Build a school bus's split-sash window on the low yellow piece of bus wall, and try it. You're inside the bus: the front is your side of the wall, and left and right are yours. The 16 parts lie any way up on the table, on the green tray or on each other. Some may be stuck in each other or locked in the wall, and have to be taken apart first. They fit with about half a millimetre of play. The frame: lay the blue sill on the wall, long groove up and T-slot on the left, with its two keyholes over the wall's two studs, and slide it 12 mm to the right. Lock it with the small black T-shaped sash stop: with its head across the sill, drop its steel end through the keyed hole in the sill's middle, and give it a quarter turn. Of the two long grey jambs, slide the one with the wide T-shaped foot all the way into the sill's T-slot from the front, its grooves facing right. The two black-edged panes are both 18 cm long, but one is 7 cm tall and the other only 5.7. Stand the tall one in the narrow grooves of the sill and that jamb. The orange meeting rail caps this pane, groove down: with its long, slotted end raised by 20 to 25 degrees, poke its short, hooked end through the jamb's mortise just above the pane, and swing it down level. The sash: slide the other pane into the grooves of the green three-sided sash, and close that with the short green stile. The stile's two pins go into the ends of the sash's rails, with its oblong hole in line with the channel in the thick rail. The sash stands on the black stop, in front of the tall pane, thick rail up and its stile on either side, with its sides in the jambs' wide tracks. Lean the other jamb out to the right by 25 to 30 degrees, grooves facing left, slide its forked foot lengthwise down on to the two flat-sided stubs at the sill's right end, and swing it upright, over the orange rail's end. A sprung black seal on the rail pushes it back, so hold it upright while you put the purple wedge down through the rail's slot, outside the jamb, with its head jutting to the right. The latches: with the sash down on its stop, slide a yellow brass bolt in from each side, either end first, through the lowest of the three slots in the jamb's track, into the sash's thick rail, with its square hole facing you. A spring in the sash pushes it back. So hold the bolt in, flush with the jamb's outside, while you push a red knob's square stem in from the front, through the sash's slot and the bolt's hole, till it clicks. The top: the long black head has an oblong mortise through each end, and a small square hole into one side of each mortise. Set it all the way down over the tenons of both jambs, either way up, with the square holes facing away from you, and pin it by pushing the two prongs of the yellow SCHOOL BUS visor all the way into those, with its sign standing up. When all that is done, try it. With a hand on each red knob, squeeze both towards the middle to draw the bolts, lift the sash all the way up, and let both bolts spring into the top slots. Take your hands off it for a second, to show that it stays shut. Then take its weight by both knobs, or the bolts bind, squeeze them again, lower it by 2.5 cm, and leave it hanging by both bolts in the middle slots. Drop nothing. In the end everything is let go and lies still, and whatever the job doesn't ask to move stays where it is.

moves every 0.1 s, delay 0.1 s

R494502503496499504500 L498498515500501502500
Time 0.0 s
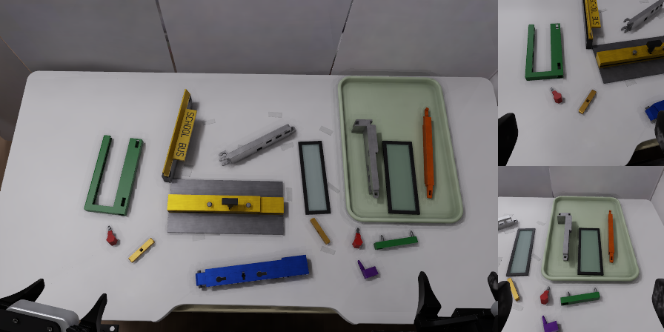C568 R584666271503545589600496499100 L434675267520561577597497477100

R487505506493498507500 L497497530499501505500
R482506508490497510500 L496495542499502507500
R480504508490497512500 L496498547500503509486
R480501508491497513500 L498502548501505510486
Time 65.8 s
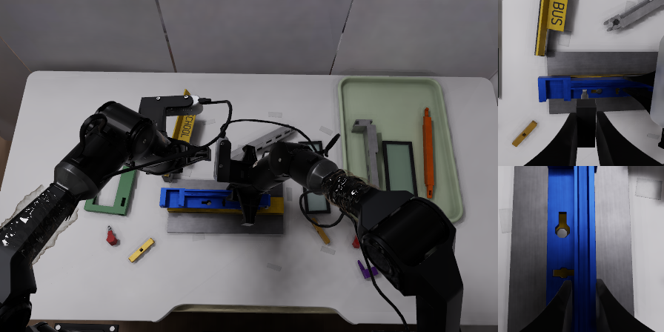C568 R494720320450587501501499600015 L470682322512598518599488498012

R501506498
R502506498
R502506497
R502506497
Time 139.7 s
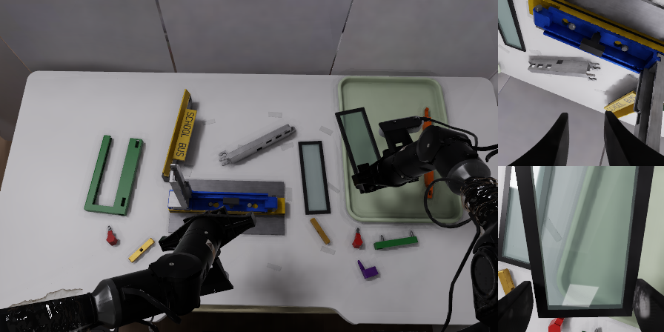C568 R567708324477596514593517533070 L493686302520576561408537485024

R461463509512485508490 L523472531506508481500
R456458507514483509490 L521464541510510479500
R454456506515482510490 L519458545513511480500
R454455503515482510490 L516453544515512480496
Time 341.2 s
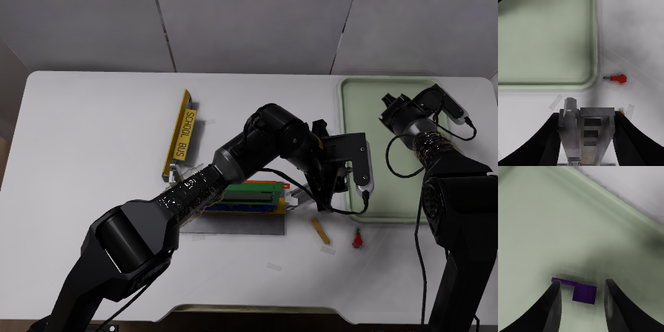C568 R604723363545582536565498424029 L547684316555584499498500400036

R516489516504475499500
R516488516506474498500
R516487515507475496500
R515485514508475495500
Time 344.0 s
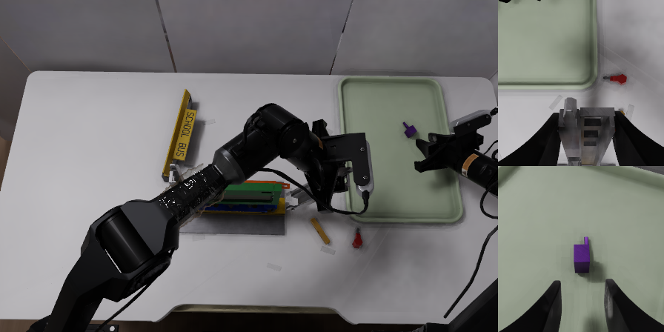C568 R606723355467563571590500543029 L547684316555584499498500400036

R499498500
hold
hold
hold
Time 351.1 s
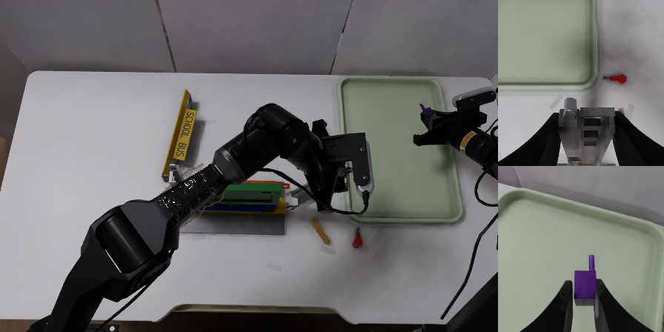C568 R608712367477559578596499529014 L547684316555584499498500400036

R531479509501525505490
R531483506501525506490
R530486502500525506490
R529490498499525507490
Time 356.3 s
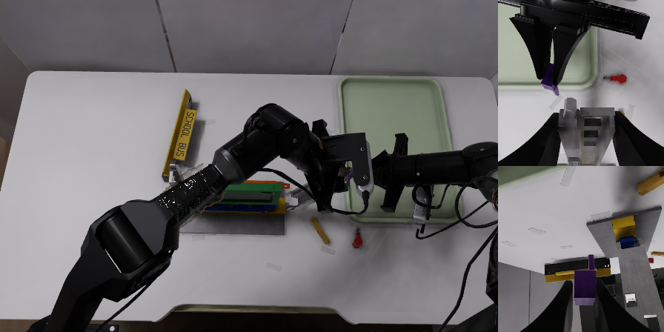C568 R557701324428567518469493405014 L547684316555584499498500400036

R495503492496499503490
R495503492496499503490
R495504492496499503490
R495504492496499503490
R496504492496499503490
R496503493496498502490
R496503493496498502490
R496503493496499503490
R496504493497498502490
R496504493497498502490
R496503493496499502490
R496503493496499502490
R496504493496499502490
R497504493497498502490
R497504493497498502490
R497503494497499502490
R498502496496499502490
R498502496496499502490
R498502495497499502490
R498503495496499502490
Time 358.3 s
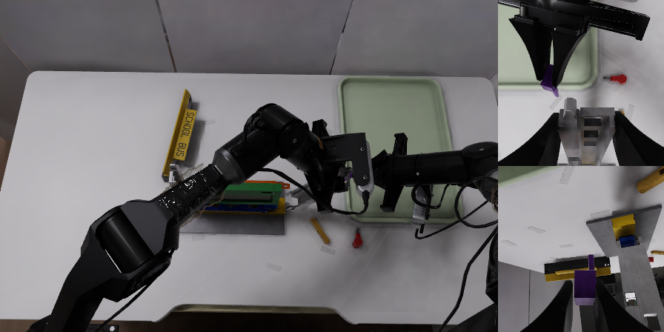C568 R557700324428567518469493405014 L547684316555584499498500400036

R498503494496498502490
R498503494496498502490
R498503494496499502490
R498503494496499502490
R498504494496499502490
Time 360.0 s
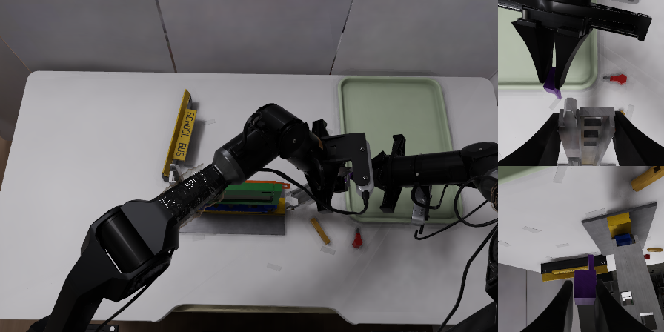C568 R556701323426565516471490405014 L547684316555584499498500400036

R500502498
R500501498
R500501498
R500501498
R500501498
R500501498
R500501498
R500501499
hold
R499502497
R499503496
R499503497
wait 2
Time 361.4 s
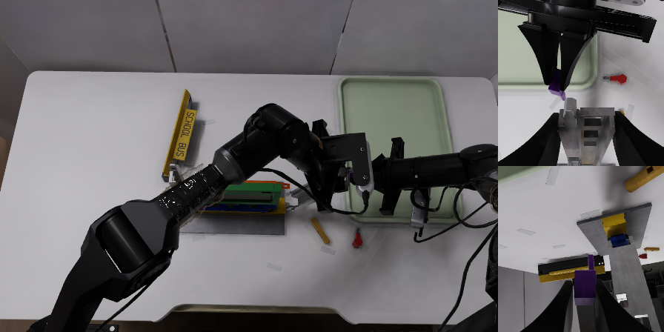C568 R556701322426565515471488405014 L547684316555584499498500400036

hold
hold
hold
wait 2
L495501500
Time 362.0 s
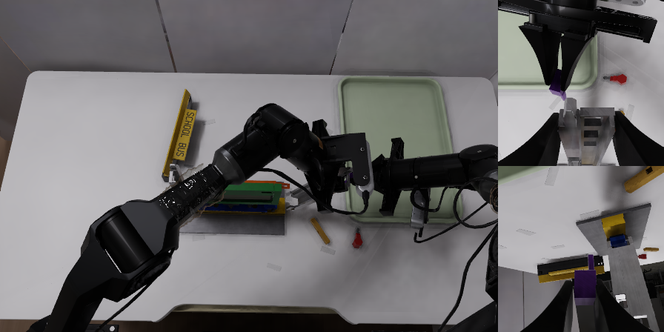C568 R555701322426565515471488405014 L547684316555584499498500400036

L490502500501500500490
L491500501
L491497503
L492495504
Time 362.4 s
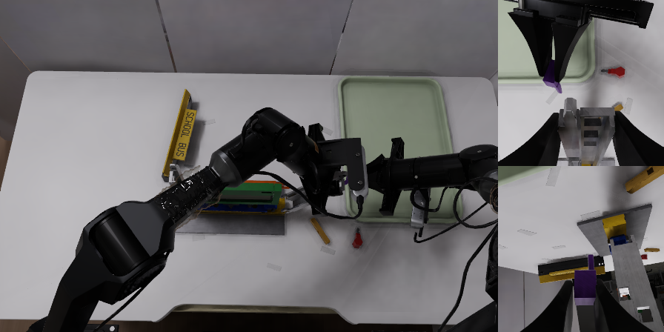C568 R556701322426565515471489405014 L544686315553585498497500400036

L491497503
L493497503500499497490
L493497503
L493498502
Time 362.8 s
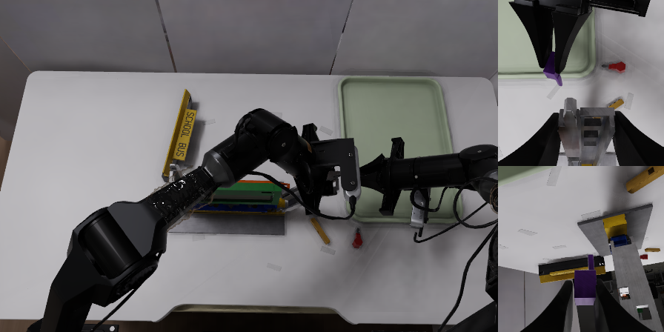C568 R556701322426565515470489405014 L542686316554584499497501400036

L495497502
L498496502
L500495502
L500495502
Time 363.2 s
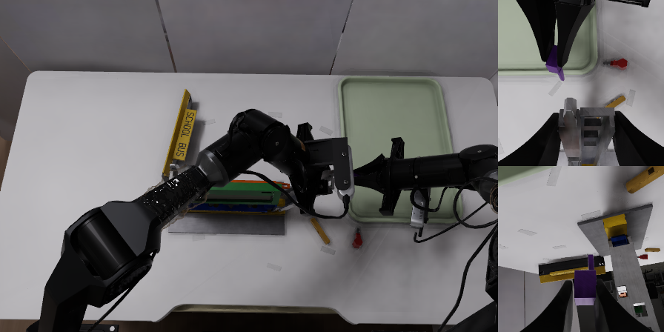C568 R556701322426565515470489405014 L540687316554584499497501400036

L500495502
L500495502
L500495502
L500496502
L500497501
L500498501
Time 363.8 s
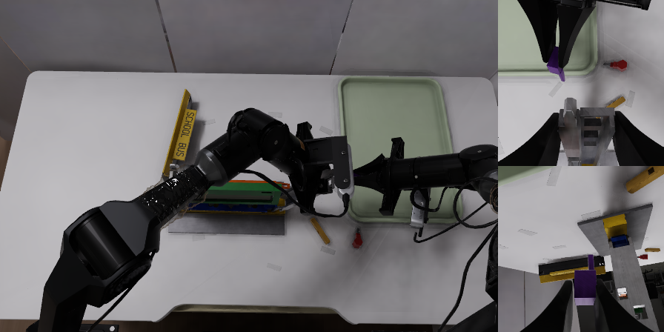C568 R556701322426565515470489405014 L540686316555583499498501400036

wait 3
L498500500
L496501500
L497502500
L498502500
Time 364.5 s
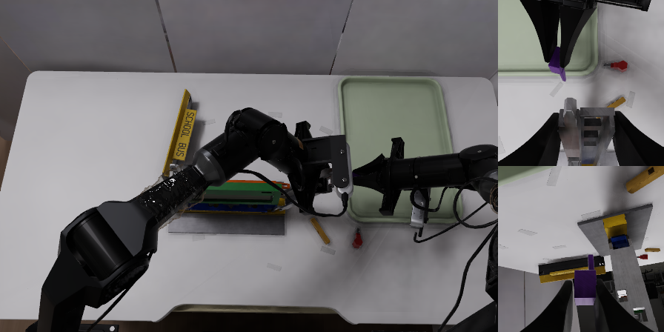C568 R556701322426565515470489405014 L540686316556583500498501400036

L499502500
hold
hold
hold
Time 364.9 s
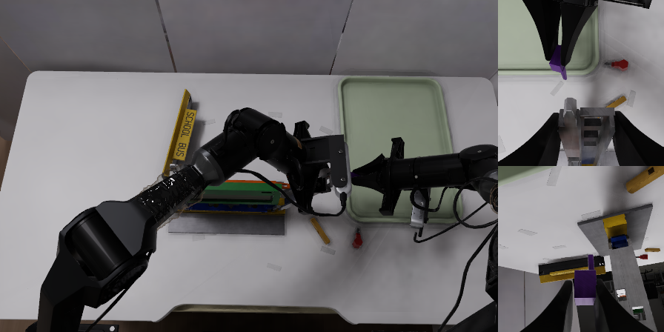C568 R556701322426565515470489405014 L539686317556583500498501400036

hold
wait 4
L502499500
L503498501
L503498501
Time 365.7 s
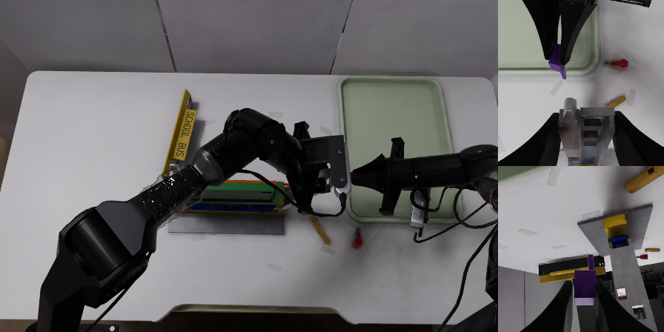C568 R556701322426565515470489405014 L539686317556583500498501400036

L503499500
L502502499
L501503499
L501503499
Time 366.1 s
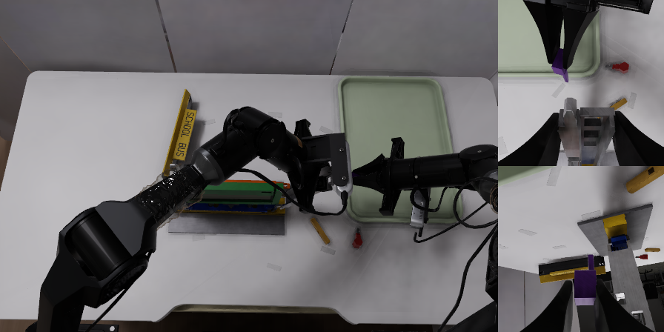C568 R556701322426565515470489405014 L540685317557582500498501400036

L501503499
L501503499
L501503499
L501503499
L501503499
L501502499
L500502499
hold
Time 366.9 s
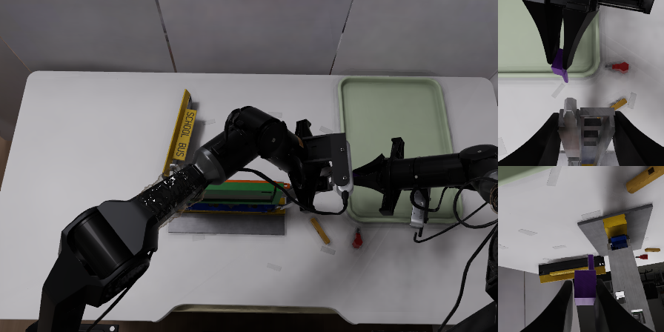C568 R556701322426565515470489405014 L540685317556583500498501400036

hold
L502503499500501503490
L503506499500501505490
L504507498500500505490
L502505498500500504490
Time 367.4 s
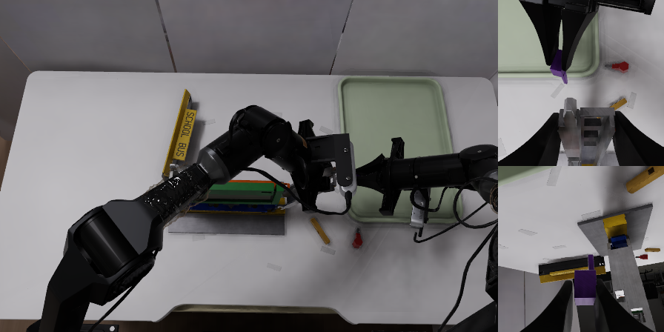C568 R556701322426565515470489405014 L541686317554584499497501400036

L500503499
hold
hold
hold
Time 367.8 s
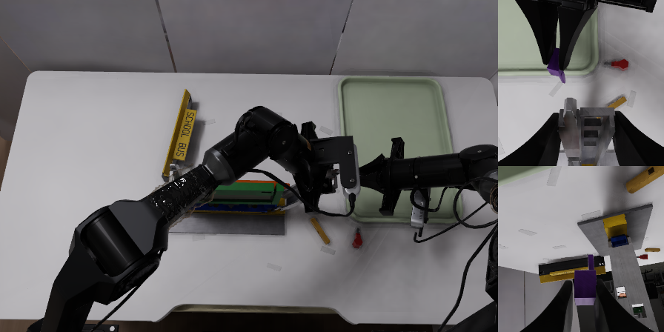C568 R556701322426565515470489405014 L541687316552585499498501400036

hold
hold
hold
hold
hold
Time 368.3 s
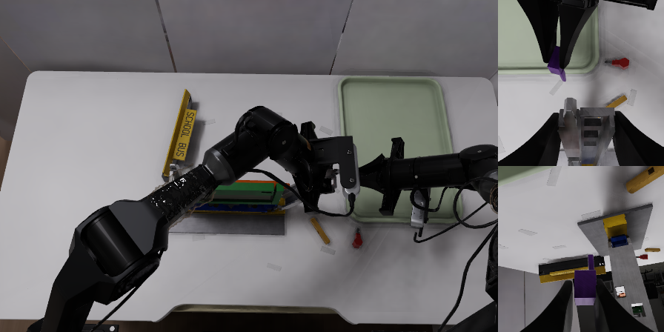C568 R556701322426565515470489405014 L541687317552585499498501400036

L498501500
L497502500
L496504500
L495504500
L495504501
L495504501
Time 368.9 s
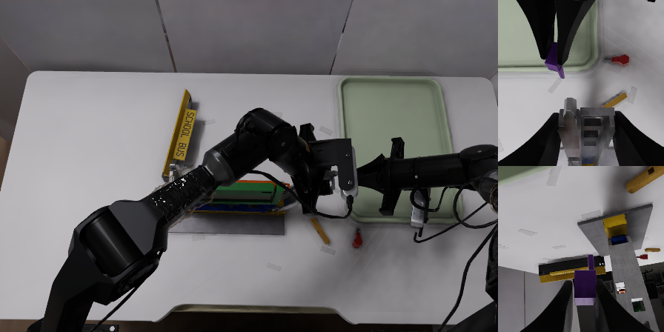C568 R556701322426565515470489405014 L540689316551586499497501400036

L496501501
L498499501
L499497501
L499496501
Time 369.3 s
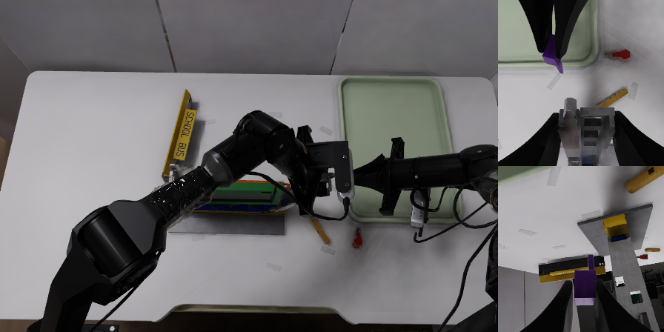C568 R556701322426565515470489405014 L539690316550586499497501400036

L499496501
L499496501
L499496501
L499496501
L500496501
L500497501
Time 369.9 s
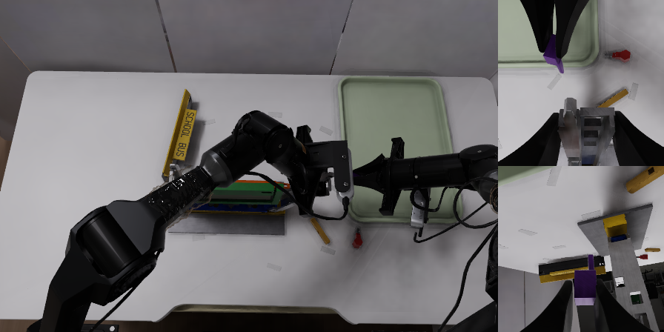C568 R556701322426565515470489405014 L539690316551586499497501400036

hold
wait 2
L498500500
L496502501500500498490
L495504500
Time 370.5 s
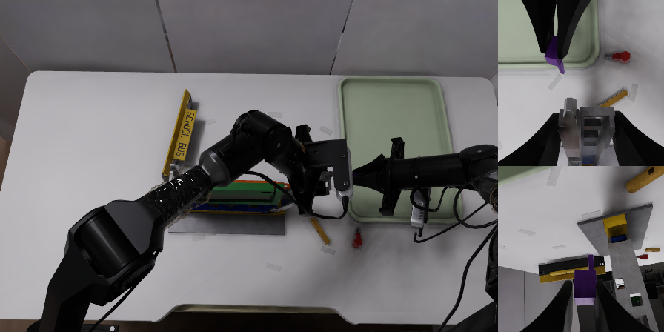C568 R556701322426565515470489405014 L539690316552585499497501400036

L495506500
L497505500
L498503500
L499502500
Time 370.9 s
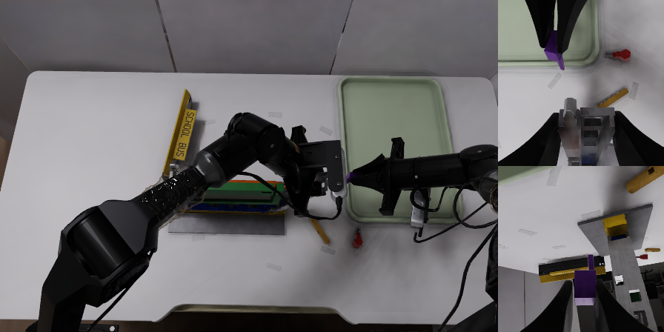C568 R556701322426565515470489405014 L538691316553585499497501400036

hold
hold
L495498501500500496490
L491495501500500492490
L491495500499500491490
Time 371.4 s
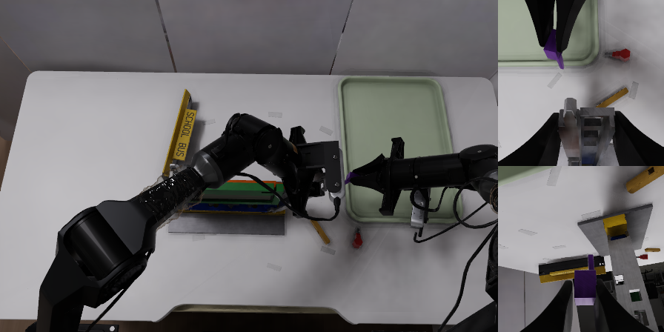C568 R556701322426565515470489405014 L536690316556583499497501400036

L492495500499499492490
L493496500499500493490
L495498500500500495490
L497499499
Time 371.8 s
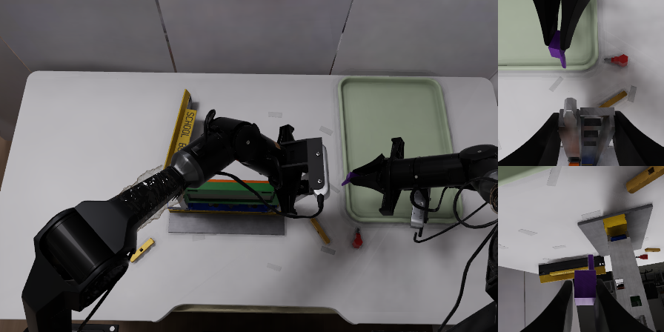C568 R556701322426565515470489405014 L534689317563578499498500400036

hold
hold
hold
hold
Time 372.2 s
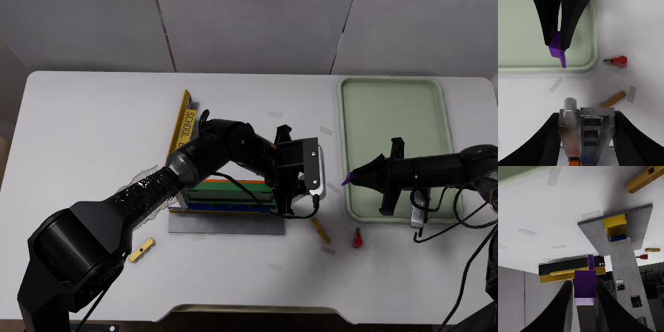C568 R556701322426565515470489405014 L533688317564577499498501400036

L497499500500500497490
L493498501500500494490
L490497500499500492490
L490496499499501491490
L494497499499501494490
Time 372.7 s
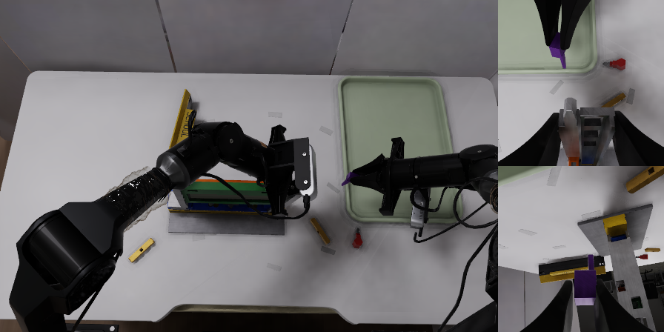C568 R556701322426565515470489405014 L531687317570572499498501400036

L495498499500501494490
L494499499500500494490
L493499499500500494490
L493498499500501494490
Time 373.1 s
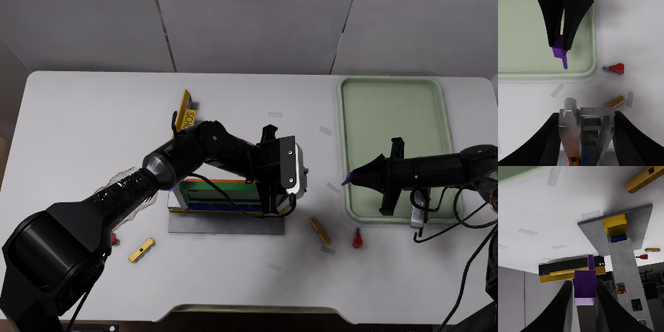C568 R556701322426565515470489405014 L528687317574567499498501400036

L493498500499501494490
L494498499499501494490
L497498499500501496490
hold
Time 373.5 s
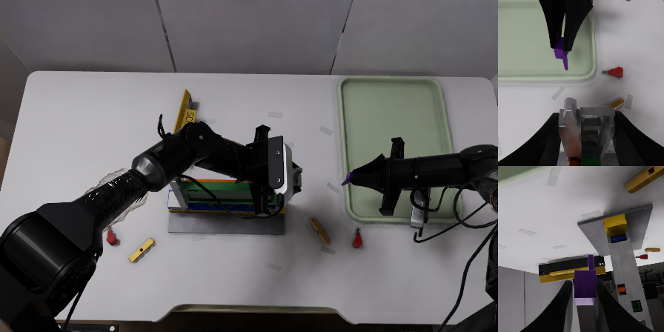C568 R556701322426565515470489405014 L526686317578563499498501400036

hold
hold
hold
L497499500500500497490
L494499500500500495490
